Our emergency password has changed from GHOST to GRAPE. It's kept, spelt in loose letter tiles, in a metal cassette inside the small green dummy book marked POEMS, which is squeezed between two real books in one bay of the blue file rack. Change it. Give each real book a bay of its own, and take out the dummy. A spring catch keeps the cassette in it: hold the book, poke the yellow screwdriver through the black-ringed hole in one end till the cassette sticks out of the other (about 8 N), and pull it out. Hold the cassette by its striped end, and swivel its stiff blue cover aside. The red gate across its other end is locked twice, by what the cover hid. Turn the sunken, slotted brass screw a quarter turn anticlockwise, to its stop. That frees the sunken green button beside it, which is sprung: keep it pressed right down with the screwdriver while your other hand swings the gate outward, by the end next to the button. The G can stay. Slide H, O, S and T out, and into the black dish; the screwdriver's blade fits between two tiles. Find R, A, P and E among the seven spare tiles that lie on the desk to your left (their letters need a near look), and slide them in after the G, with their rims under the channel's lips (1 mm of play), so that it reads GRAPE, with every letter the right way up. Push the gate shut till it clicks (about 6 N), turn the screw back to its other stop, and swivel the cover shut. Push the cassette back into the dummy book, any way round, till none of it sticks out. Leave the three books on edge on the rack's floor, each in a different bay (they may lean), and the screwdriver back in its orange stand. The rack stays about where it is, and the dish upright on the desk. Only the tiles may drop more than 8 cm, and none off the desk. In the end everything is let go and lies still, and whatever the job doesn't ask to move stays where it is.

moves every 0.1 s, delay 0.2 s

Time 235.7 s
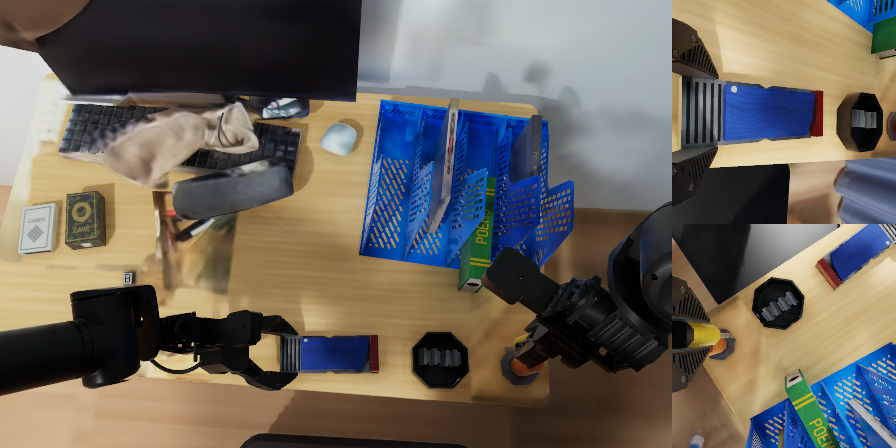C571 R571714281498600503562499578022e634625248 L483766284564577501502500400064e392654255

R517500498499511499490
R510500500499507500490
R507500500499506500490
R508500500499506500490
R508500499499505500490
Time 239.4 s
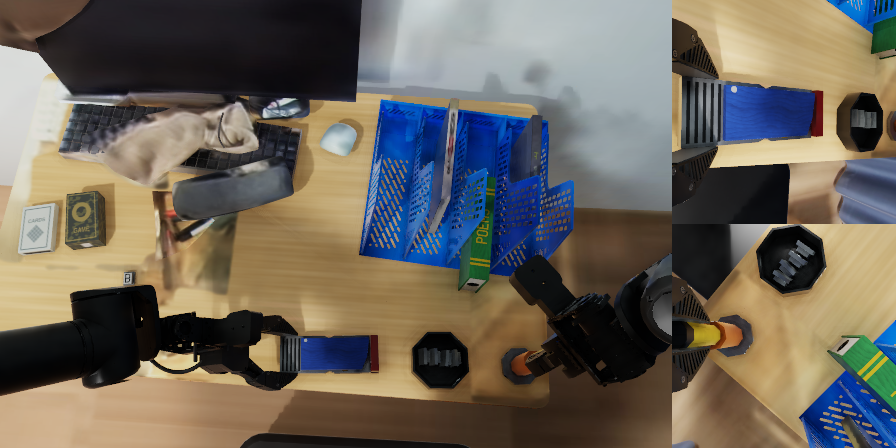C571 R582737279500600500581500559022e638633243 L483766284564577501502500400064e392654255

R500500500500500500525
R500500500500500500525
R500500500500500500521
R500500500500500500508
hold
hold
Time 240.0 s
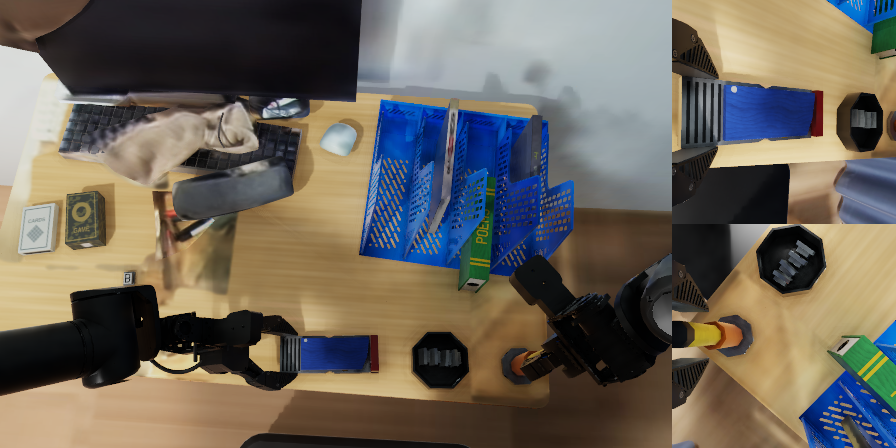C571 R582737279500600500581500559045e639633243 L483766284564577501502500400064e392654255

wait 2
R500476500
R500452500
R499465506
R500488507
hold
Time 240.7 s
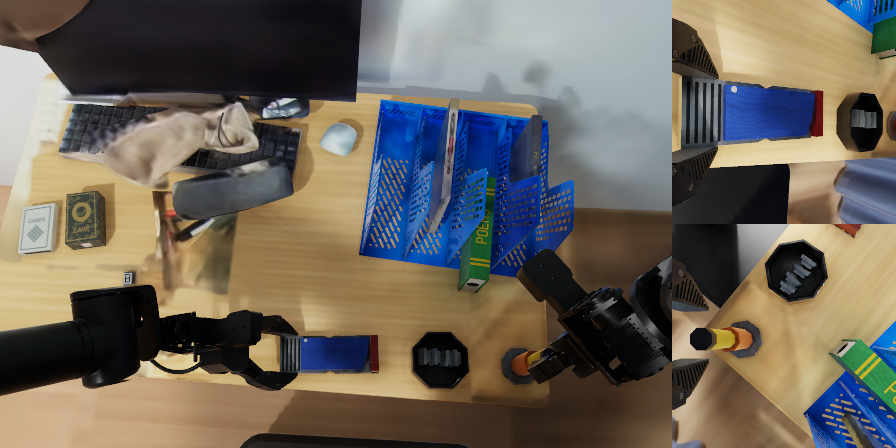C571 R582725279500600499581501559045e639630241 L483766284564577501502500400064e392654255

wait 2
R493497510505505501500
R486494519510510502500
R483494520511512503500
R483494519511512504500
R484497518511512504500
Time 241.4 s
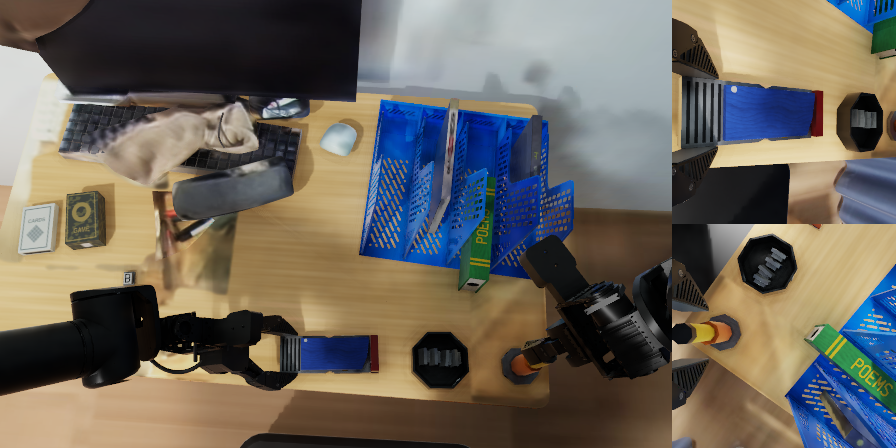C571 R579723285499600510586496550045e639629240 L483766284564577501502500400064e392654255

R484499518511512503500
R484504516511512503500
R485508515511512503500
R486515511511512503500
R487520510510511503500
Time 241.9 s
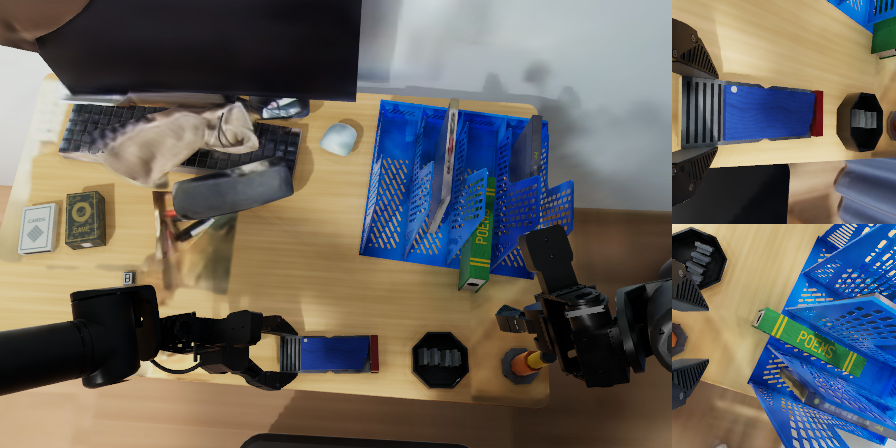C571 R571723297499594534597492524045e640633240 L483766284564577501502500400064e392654255

R487523507509511504500
R487523508510511503500
R491517499504506502500
R492516498503505502500
R492513507507508502500
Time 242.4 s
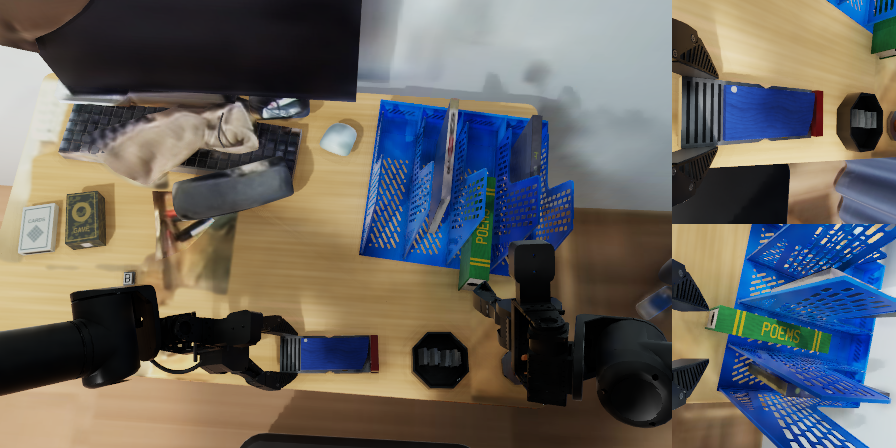C571 R566731304503586551600494504045e637641247 L483766284564577501502500400064e392654255

R492516503505507502500
R494511499502503501500
R496509500501503501500
R496507504503504501500
R496507503503503501500
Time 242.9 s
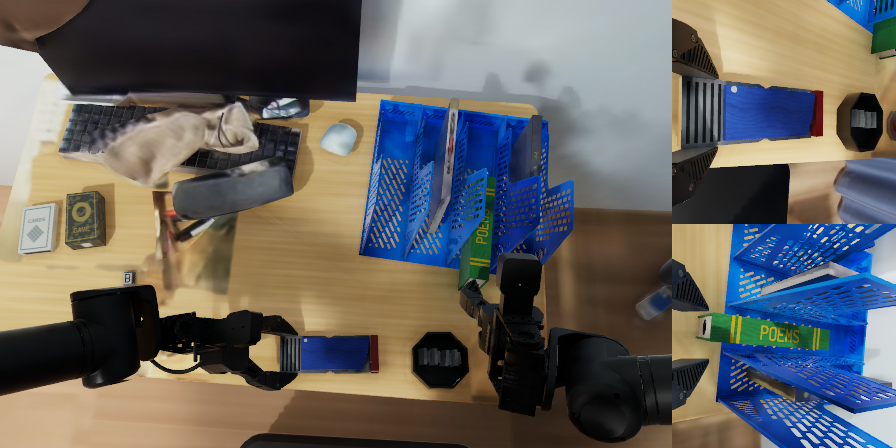C571 R563735307507581558600497493045e632647254 L483766284564577501502500400064e392654255

R495507502503502501500
R496506502503503501500e490505511
R496507501502503501500e489504511
R497506502502502500500
R497505501
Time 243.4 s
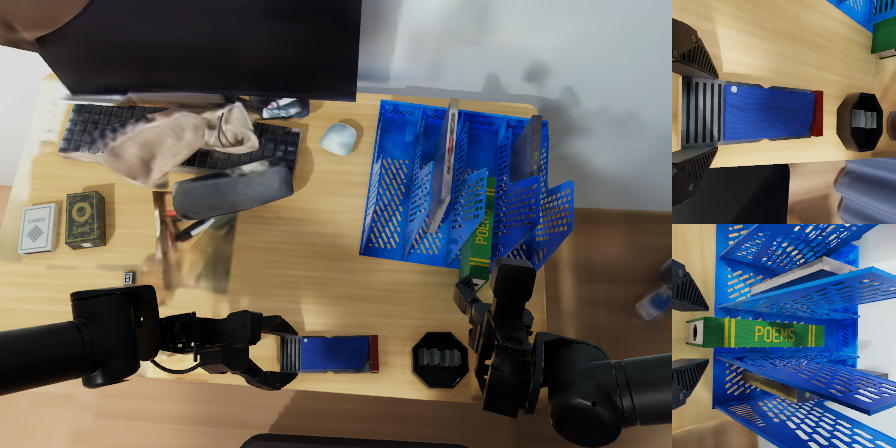C571 R562738309509577563599499487045e629651258 L483766284564577501502500400064e392654255

R498503499
hold
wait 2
R500508506500501501500
R501516513
R502522517
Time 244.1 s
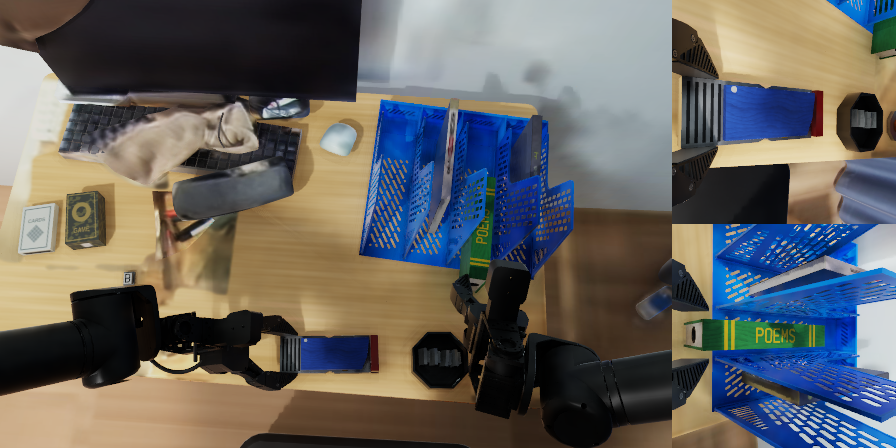C571 R561740310510577563599500485045e626653260 L483766284564577501502500400064e392654255

R502523519
R502519516
R502515513
R500508506500500500460
R499503501500500500460
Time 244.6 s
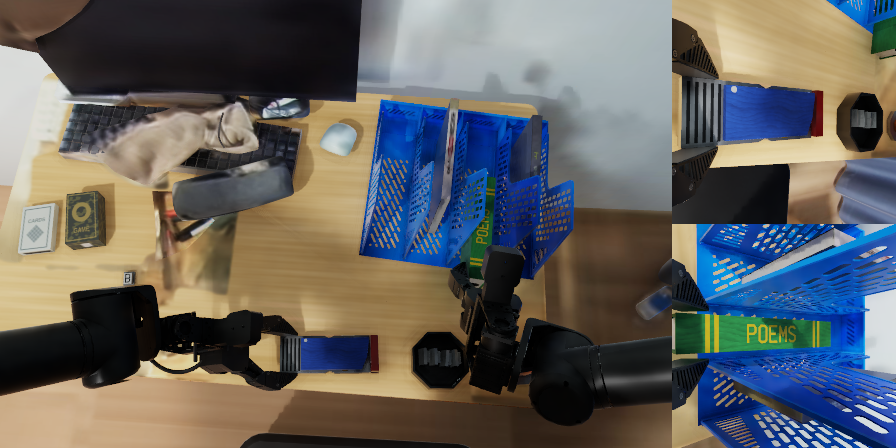C571 R563750319510577563599500485045e624656262 L483766284564577501502500400064e392654255

R498500500500500500465
R499500500500500500467
R499500500500500500467
R499500500500500500467
R498494494
